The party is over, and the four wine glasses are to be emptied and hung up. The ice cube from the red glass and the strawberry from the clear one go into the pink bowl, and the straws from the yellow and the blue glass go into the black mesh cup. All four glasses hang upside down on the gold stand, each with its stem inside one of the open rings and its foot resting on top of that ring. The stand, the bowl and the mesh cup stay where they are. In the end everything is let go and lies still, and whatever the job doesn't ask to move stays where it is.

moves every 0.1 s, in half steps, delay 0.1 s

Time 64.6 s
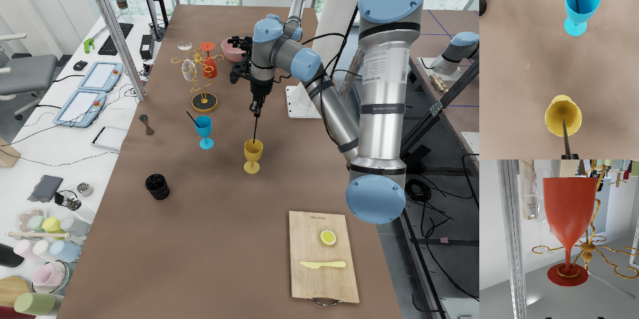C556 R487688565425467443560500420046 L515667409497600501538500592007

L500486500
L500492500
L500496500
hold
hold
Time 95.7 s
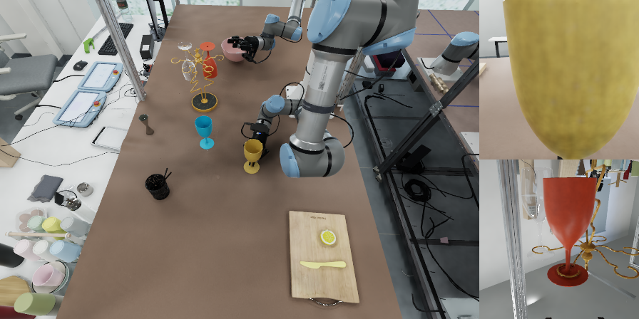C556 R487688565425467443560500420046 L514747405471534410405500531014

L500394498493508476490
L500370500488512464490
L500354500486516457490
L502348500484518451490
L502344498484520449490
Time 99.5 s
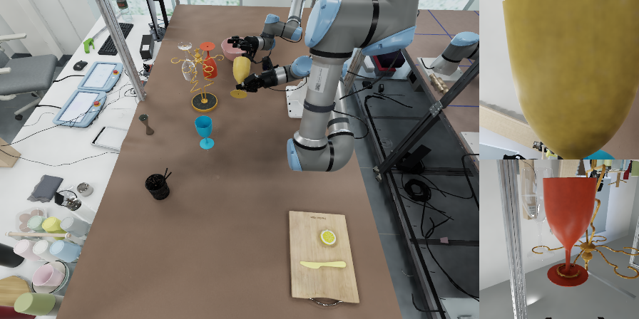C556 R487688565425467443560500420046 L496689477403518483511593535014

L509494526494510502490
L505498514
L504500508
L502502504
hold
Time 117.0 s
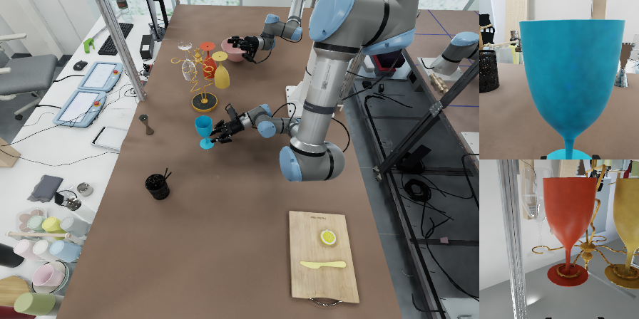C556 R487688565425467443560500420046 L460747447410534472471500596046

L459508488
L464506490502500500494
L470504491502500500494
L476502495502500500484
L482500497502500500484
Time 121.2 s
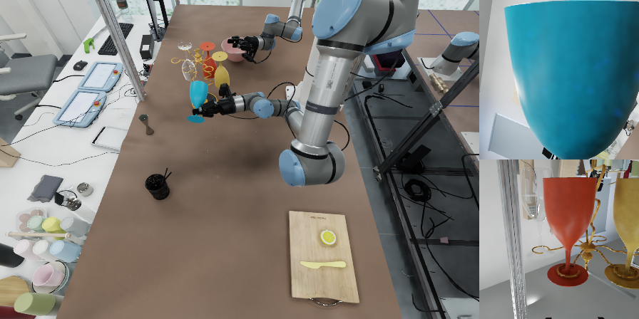C556 R487688565425467443560500420046 L448692442406488468480595524012

L516416637313510522490
L525444655317510522490
L529472665323512522490
L535500665333514523490
L539522656347514521490
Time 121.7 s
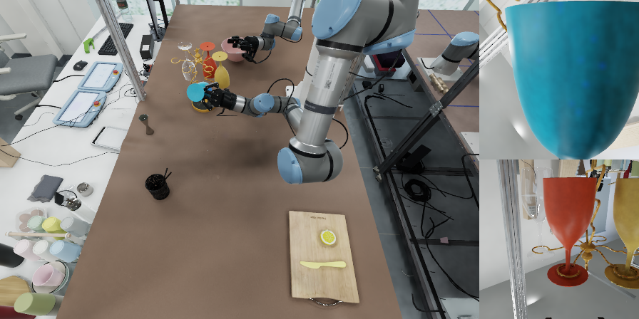C556 R487688565425467443560500420046 L450679461408460500468572439012

L540538642365516520490
L539548622385514517490
L534546599407514514490
L529538573432510511490
L520528547456508508490
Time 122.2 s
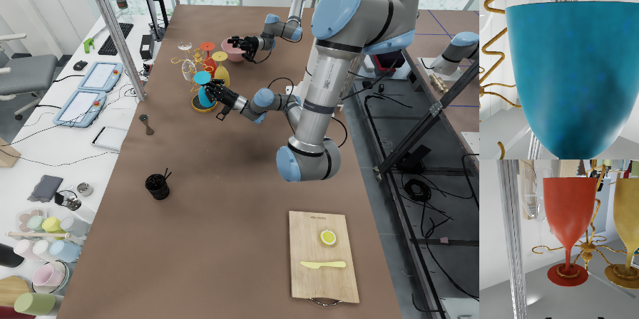C556 R487688565425467443560500420046 L455684481414463534458515410012

L513518527476504505490
L509510516488502503490
L506506510494502500490
L504506506
L504504506
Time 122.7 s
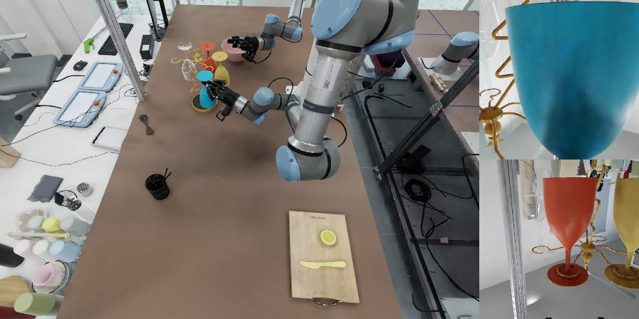C556 R487688565425467443560500420046 L457686485416466541456501410012

L504502504
L502502504
L502500502
hold
hold
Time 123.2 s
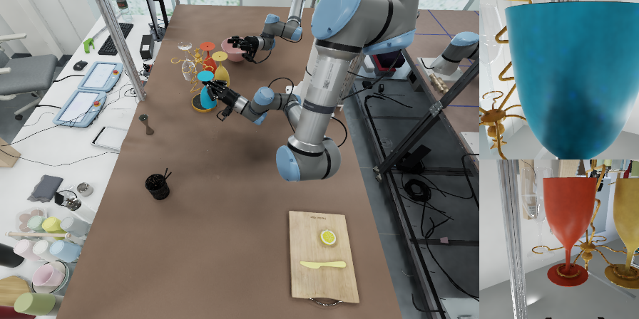C556 R487688565425467443560500420046 L457687486416466542455500411012

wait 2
L494498508
L489498521
L483496531
L481498535
L478496537
L476496537
L474496539
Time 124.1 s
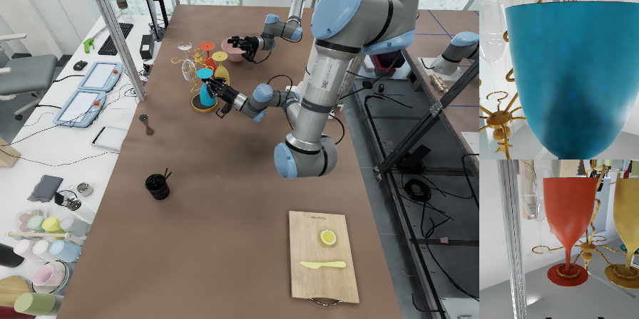C556 R487688565425467443560500420046 L456686490416466542455501411012

L476496537
L474496537
L474496537
L477498535
L479498533
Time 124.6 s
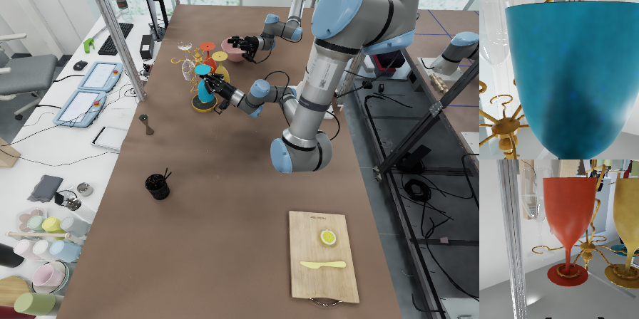C556 R487688565425467443560500420046 L453686497416466542455501411012

L485498529
L491498526
L497500524
L501500522
L507502518
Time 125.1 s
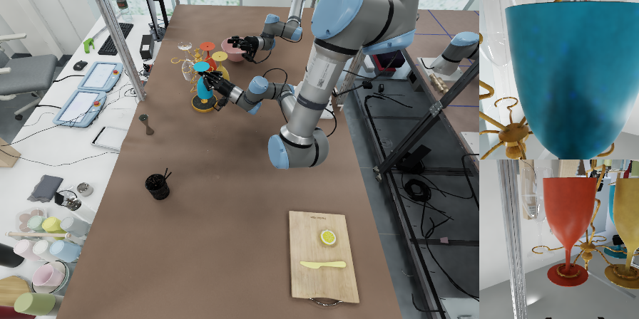C556 R487688565425467443560500420046 L451685501416466542455501411012

L513504515
L519506511
L520506507
L520504503
L522504497
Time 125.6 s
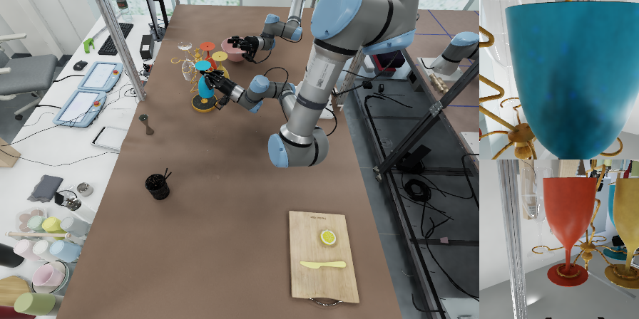C556 R487688565425467443560500420046 L453686503416466542455501411012

L518504495
L516502493
L514502493
L514502493
L512502493
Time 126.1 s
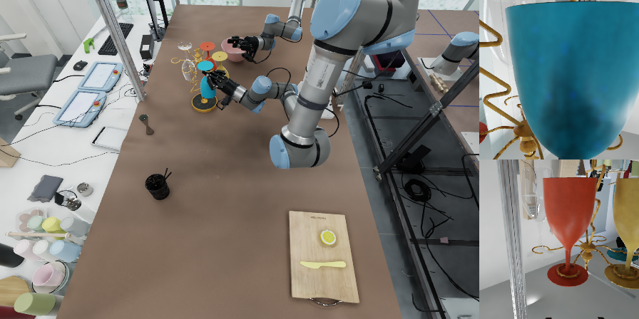C556 R487688565425467443560500420046 L456686503416466542455501411012

L510502494
L510502494
L510502494
L510502494
L510502496
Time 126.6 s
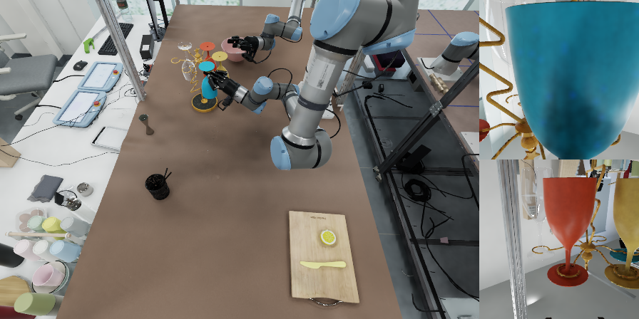C556 R487688565425467443560500420046 L457686502416466542455501411012

L508502496
L506502496
L506502496
L506502496
L508502496
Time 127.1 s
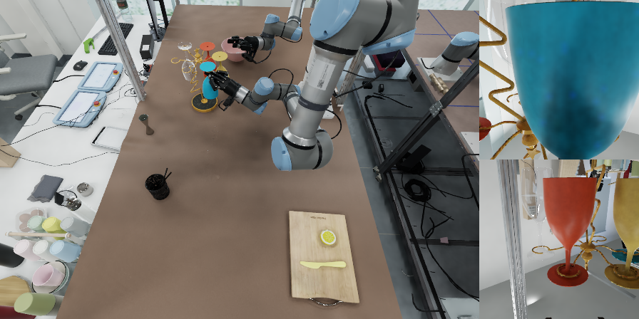C556 R487688565425467443560500420046 L459686502416466542455501411012

L508504496
L508504496
L506504496
L504506498
L502508498
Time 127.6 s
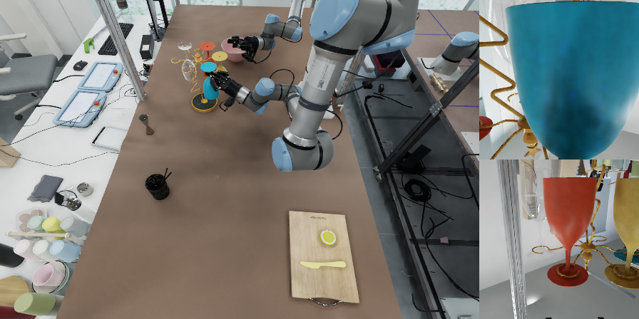C556 R487688565425467443560500420046 L460686501416466542455501411012

L500508498
L500508498
L500508498
L500506498
L500504498
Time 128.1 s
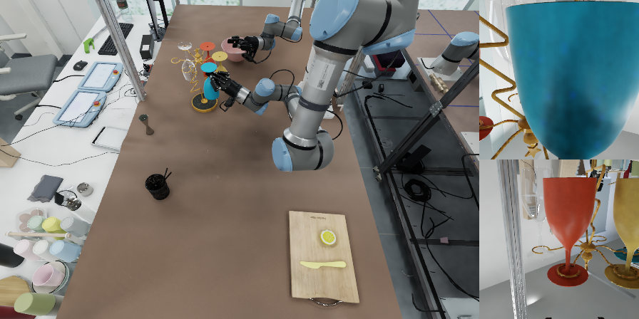C556 R487688565425467443560500420046 L460687501416466542455501411012

L500504498
hold
hold
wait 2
L500502500500500498514
L500504500500500498512
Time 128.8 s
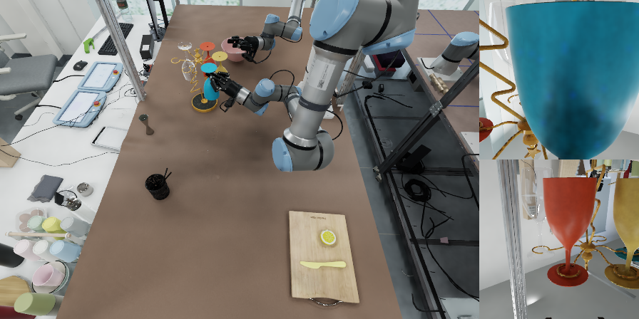C556 R487688565425467443560500420046 L460687501416466542455500411012

L500504500500500498534
L500506500500500500534
L500504500500498500533
L500502500500500500521
L500500500500500500514
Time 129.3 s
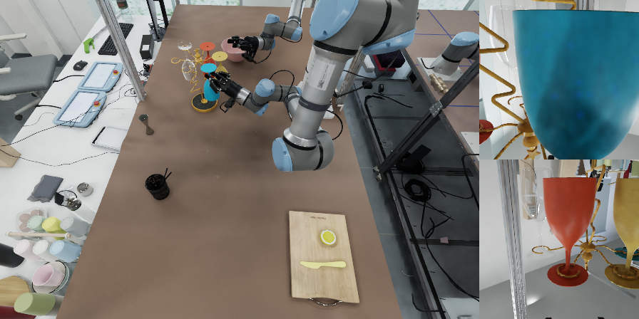C556 R487688565425467443560500420046 L460688501415467542456500410046

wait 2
L516502495
L559508477
L614512455500500502500
L665508427
L692500408
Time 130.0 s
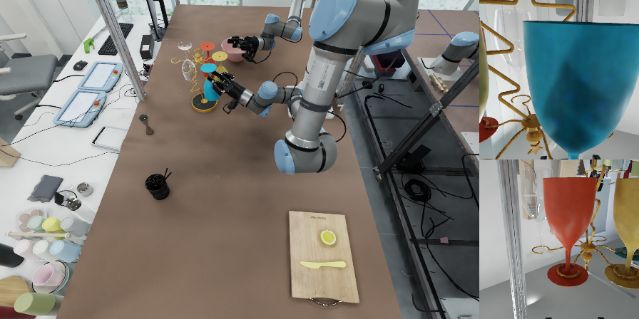C556 R487688565425467443560500420046 L466689499416467542455500411046

L688490402
L654484415
L603484439
L562486463
L531492481
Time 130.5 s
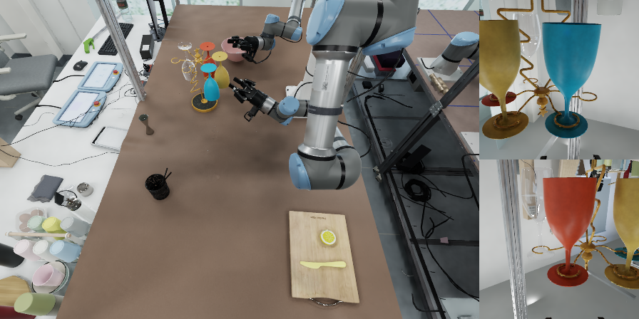C556 R487688565425467443560500420046 L491689486416466542455500411046

L516494489
L506496496
L502498498
hold
hold
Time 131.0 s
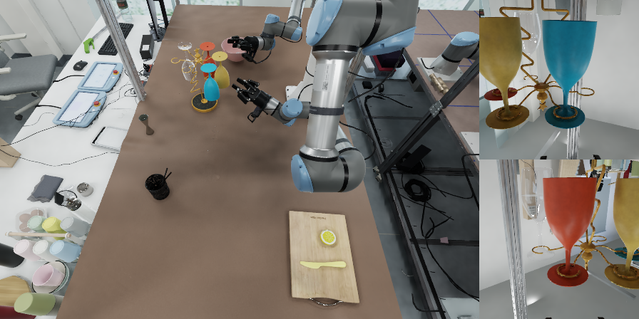C556 R487688565425467443560500420046 L493688484416466542455500411046

hold
hold
hold
hold
hold
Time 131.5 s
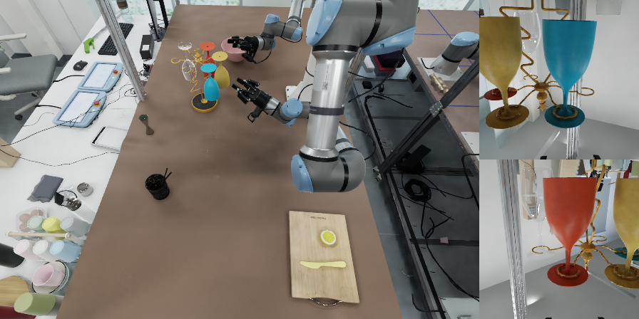C556 R487688565425467443560500420046 L493688484416466542455500410046

hold
hold
hold
hold
hold
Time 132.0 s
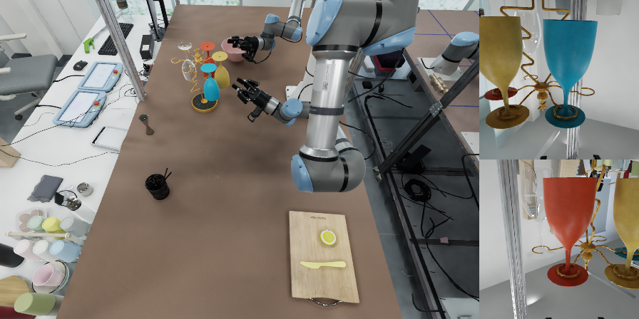C556 R487688565425467443560500420046 L493688485416466542455500411046

hold
hold
hold
hold
hold
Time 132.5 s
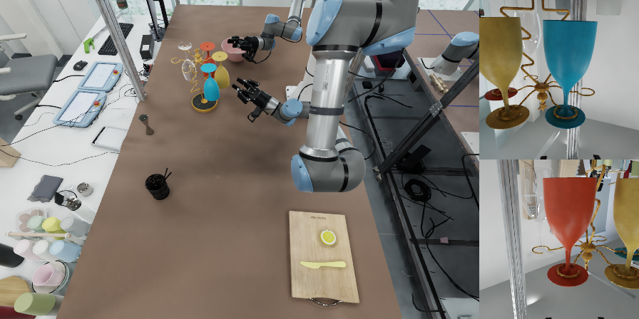C556 R487688565425467443560500420046 L493688485416466542455500411046

done
